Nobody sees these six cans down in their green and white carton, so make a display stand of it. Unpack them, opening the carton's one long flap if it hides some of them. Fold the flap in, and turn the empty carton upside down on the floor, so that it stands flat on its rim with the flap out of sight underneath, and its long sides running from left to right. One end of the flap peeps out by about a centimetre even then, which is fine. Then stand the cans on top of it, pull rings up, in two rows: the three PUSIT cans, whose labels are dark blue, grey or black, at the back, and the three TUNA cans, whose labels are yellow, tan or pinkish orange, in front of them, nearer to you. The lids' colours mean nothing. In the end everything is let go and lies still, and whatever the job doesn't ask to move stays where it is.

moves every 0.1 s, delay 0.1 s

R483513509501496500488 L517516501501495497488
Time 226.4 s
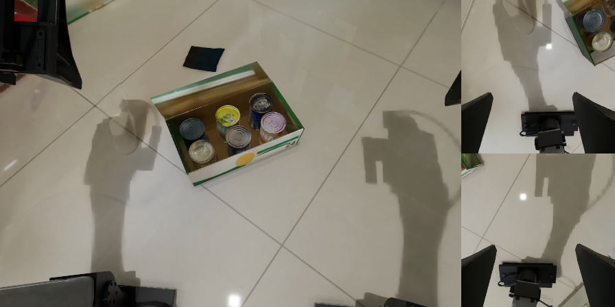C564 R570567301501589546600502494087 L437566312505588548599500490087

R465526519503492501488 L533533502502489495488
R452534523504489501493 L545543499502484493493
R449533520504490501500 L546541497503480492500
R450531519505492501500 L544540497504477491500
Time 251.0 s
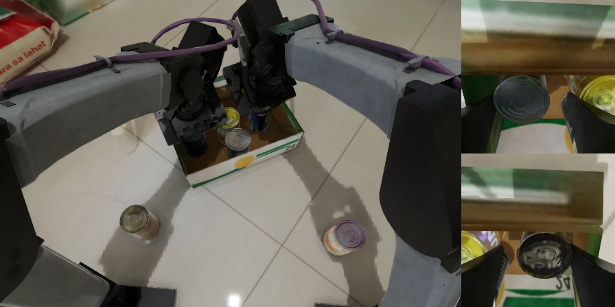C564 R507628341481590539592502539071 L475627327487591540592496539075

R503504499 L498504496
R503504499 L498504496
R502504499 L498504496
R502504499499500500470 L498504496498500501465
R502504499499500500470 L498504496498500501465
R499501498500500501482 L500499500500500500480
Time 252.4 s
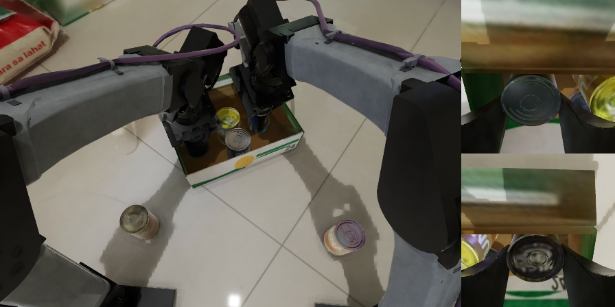C564 R510629339486593535592499538053 L473628323483593534592502539053

R490425513506500505490 L506428517507500497490
R489407516510500506490 L508414521510500495490
R489402514511499507490 L508408521512500494490
R495424491510504506490 L505424502512505494490
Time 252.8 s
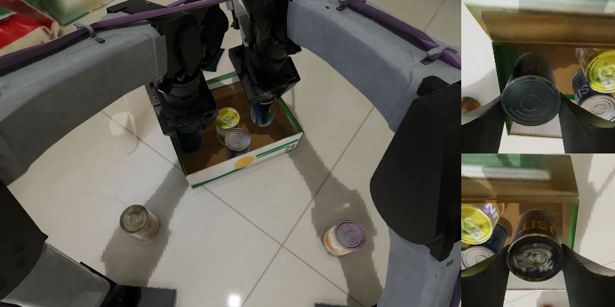C564 R510609340487594532592499538053 L473610323481594530592506539053

R500449470509508505490 L503441483511510495490
R507470446506512504490 L501462460510515496490
R508472437508514503490 L500474445509518496490
R507473434509515504490 L500485438507520496490
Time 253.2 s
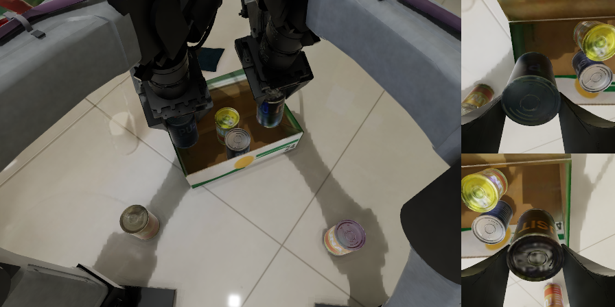C564 R514605326491594533595499530053 L472602311485593534596505529053

R509477435509517504490 L501489441507520495490
R511483436509518503490 L502493442507521495490
R511487438509518503490 L503494443507521495490
R511488439509518503490 L503505451507518495490
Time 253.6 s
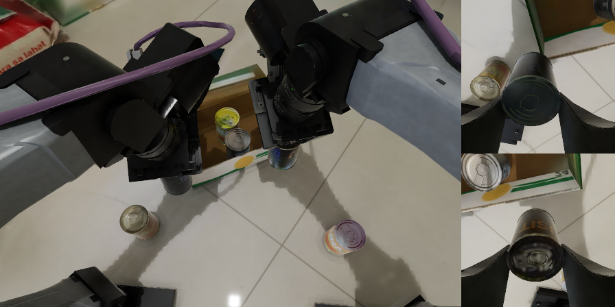C564 R518604302497594535599497517053 L471605290494592538600504506053

R512490439508519503490 L501516458506515495490
R512499441508520503490 L501531475505508495490
R512508446508520503490 L504539491506503495490
R508527465508516504490 L504534500505499495490
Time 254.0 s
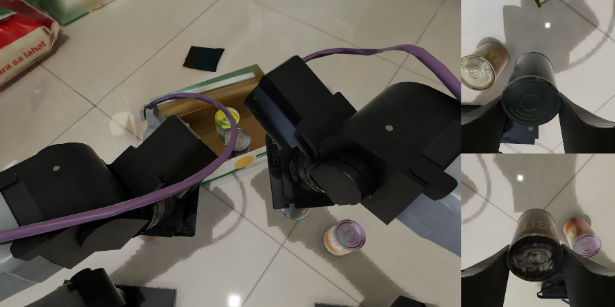C564 R522607280504593537600494503053 L470618278500592539600504492053

R505542481507512504490 L503526502505498496490
R501541495507508504490 L505512505506498495490
R501534498505505503490 L507504507506498495490
R498518503506503504490 L506502506505499495490
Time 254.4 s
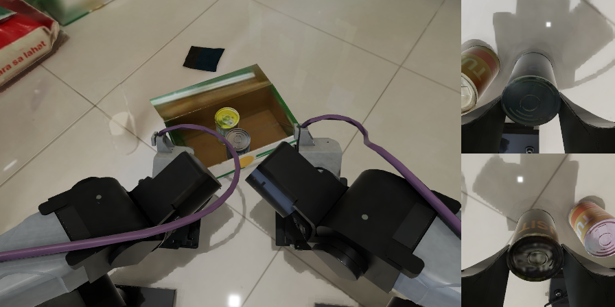C564 R525624274507592538600495494053 L469629276499593538600505492053

R497510503506502503490 L505504505504499496490
R498508502504501502490 L505499505504499496490
R500510501503500500490 L505496505504499496490
R498503503504500501490 L505496504503499497490
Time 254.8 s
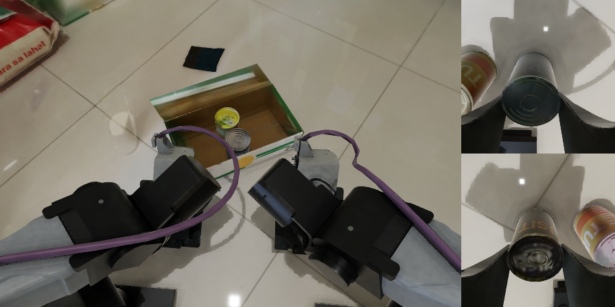C564 R525630274507592538600495492053 L470630277500592540600503492053

R495496505505500503490 L505497503503499497490
R496496503504500503490 L505497504503499497490
R496496503504500502490 L505496504503499497490
R497496502504500502490 L505497503503499497490
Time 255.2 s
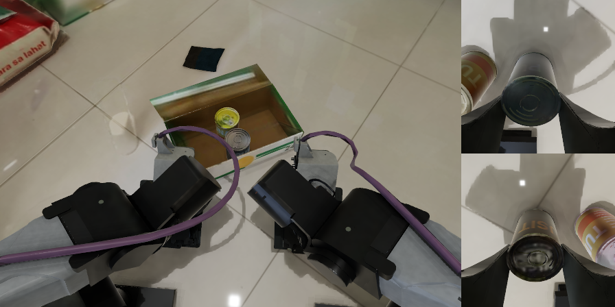C564 R525630274507592539600496492053 L470630277501591541600503492053

R497496502504500502490 L504497503503499497490
R497496502504500502490 L504496503503499497490
R497496502504500502490 L504497503502499497490
R497496502504500502490 L504496503503499497490
R497496502503500502490 L504496503503499497490
R497496502502500502490 L504496503503499497490
R498496502 L504496503503499497490
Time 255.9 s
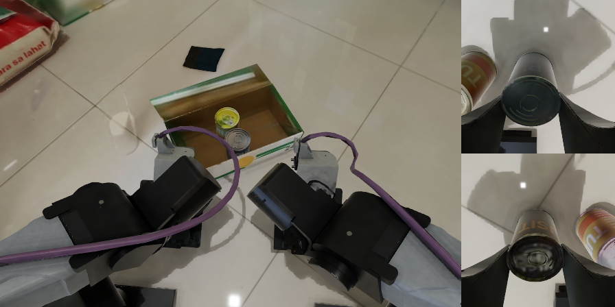C564 R525630274506591541600496492053 L470630277501591541600503492053

R498496502 L504497503502499497490
R498496502 L504497504502499497490
R498496502 L504497503502499497490
R497496502 L503497503502499497490
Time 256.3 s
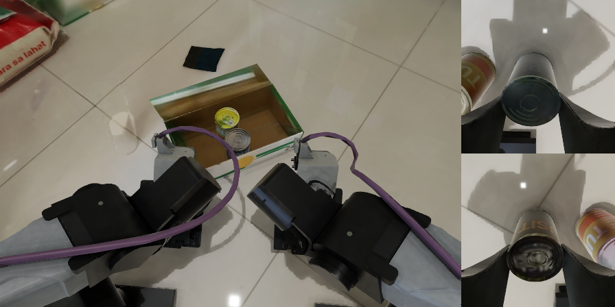C564 R525630274506591541600497492053 L470630277501591541600502492053

R498496502 L503497502
R498497502 L503496502
R498497502 L503497502
R498497502 L503496502
R498497502 L503496502
R498497502 L503496502
R498497502 L503496502
R498497502 L503496502
R498497502 L503496502
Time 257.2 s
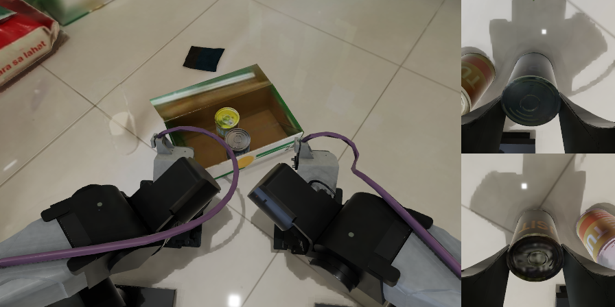C564 R524629275506591541600497492053 L470630277502591542600502493053

R498497501 L503497502
R498497501 L503497502
R498498501 L502497502
R499498501 L502497502
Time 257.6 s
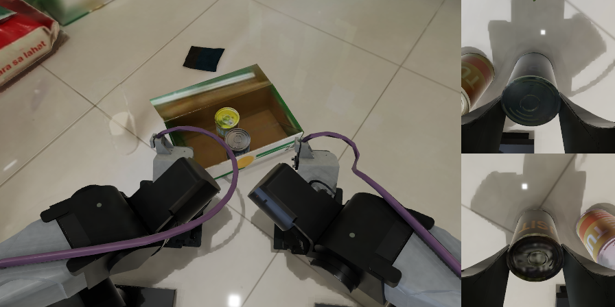C564 R524629275506591542600497492053 L470630278502591542600501493053

R499498501 L502497502
R498498501501500501521 L502497502501500499521
R499498501501500501521 L502497502501500499521
R499499501500500500515 L502497501500500499515
L501497501
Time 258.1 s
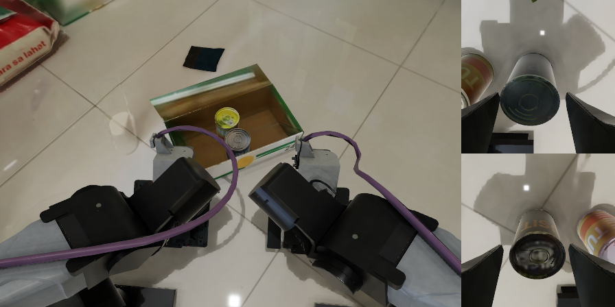C564 R524629275504590543600499492072 L470630278502591542600501493072

L501497501
L502497501
R499479501 L503474502
R498456502 L503450503
R488445516502498502500 L500438515502497497500
R480447528503496504500 L495440525504493495500
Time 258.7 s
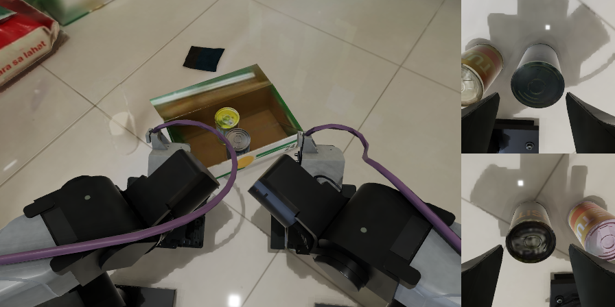C564 R523618275506591541600497493072 L470619278500591541600502495072

R476468539501491501500 L475460534502487498500
R473486547499487499500 L463474541500483499500
R469496552498483499500 L455483544499482500500
R468497553497481500500 L455484545499484500500
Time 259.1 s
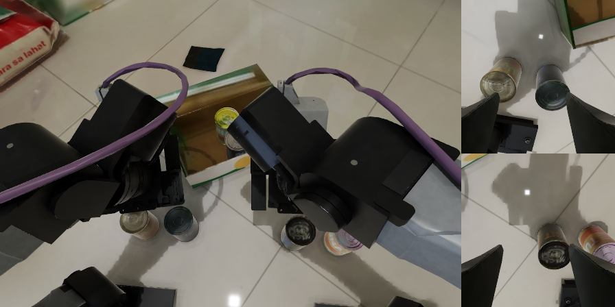C564 R515611291502590544600497500072 L457610290490590542598501521072

R467496553497481501500 L461484541500487499500
R466496554498480501500 L467484538500489499500
R465496554498480501500 L476486530500493499500
R465497555498480502500 L483487527500495499500
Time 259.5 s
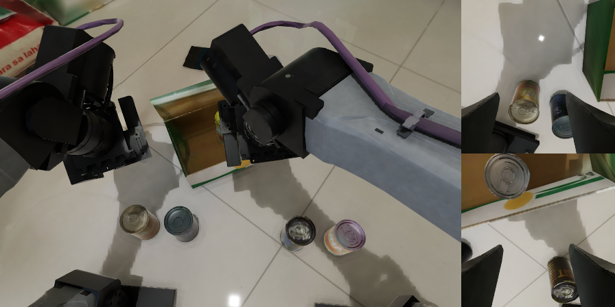C564 R504611310496590543599497516072 L445607302482591538592502539072

R466497555498480502500 L492490516
R467499553498480502500 L497492509
R473506541498483501500 L500493505502502498500
R479513530498486501500 L500493505502502498500
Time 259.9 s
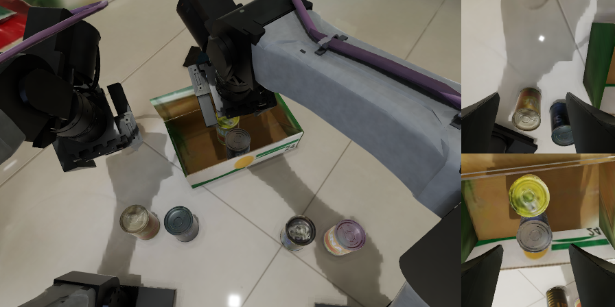C564 R493610328488590542595497532072 L443606304481591537591502542072

R489523514496491500500 L500493505502502498500
R495529506495494500500 L500493504
R497516504497497502500 L500493504
R498506502498498502500 L500493504
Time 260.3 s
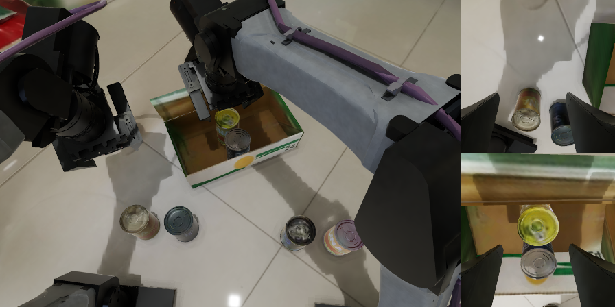C564 R490615332486590541592497538072 L443606305482591537591502541072

R500505499497498502500 L500493504
R500505499497498501500 L500493504
R500505499497498501500 L500493504
R500505500497499501500 L500494504
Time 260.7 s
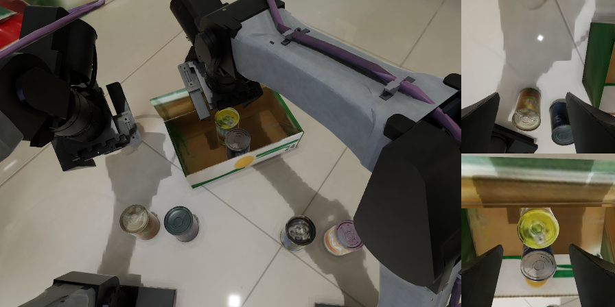C564 R490615332486590541592497539072 L443606305483591537591501541072

R500505500497499502500 L500496503
R500505500497499502500 L500497502
R500505499497499502500 L500497502
R500505499497499501500 L500497502
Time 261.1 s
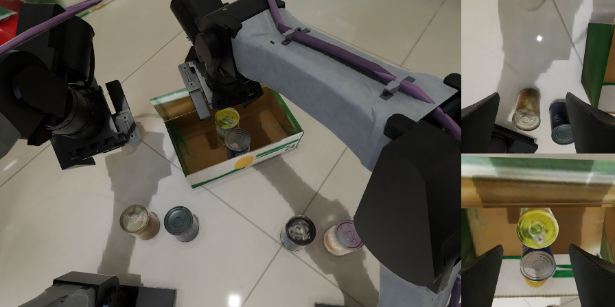C564 R491615333486590541592497539072 L443605305483591538592500540072

R500505499497499501500 L500497502
R499505499497499501500 L500497502
R499505499497498502500 L500497502
R499505499497498502500 L500498501
R499505499497498502500
R500505499497499501500
R500505499497499501500
R500517502
R501529504497499502500
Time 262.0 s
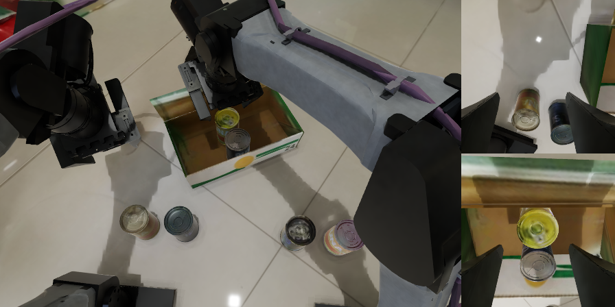C564 R490615333485590541592497539072 L443605306483591538592500540072

R502538501496499501500
R506546494493499499500
R506545491492498498500
R506543490492498498500
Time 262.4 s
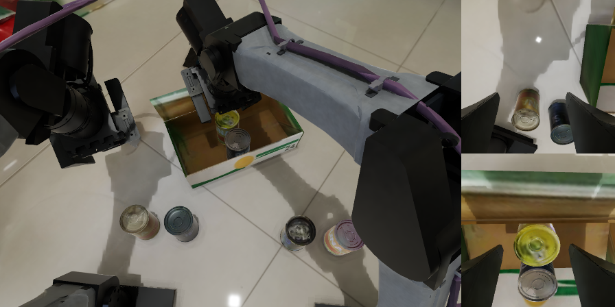C564 R490624335485589543592497538072 L443605306483591539592500540072

R504528493494498499500
R502514496496499500500
R501507497497499501500
R501507497497499501500
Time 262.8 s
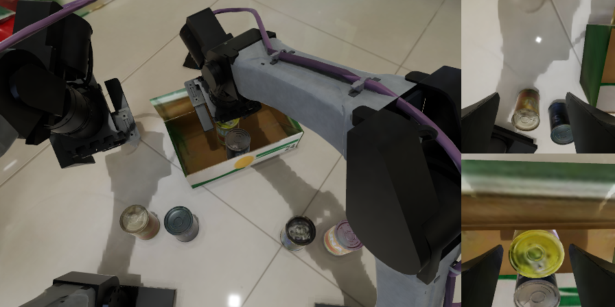C564 R491628334486590541592497539072 L443605306483591539592500540072

R501507497497499501500
R501507497497499501500
R500507497497499501500
R500507497497498502500
R500507497497498502500
R501507497497498501500
R502508496496499501500
R502508496496499501500
R502507496496499501500
R502508496496499501500
R502507496497499501500
R502507496496499501468
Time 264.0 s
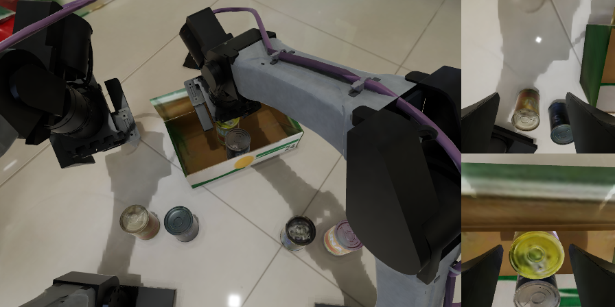C564 R490628334485590542592497539072 L443605306483591539592500540072

R502508496496499501468
R502508496496499501482
R502507496496499501489
R502507496497499501488
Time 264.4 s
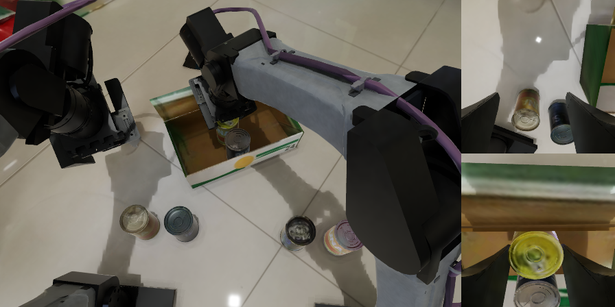C564 R490628334485590541592498539053 L443605306483591539592500540072

R502507496497499501488
R502508496496499501490
R502508496496499501490
R500492499497499501490
R498477503497499501490
R496454505
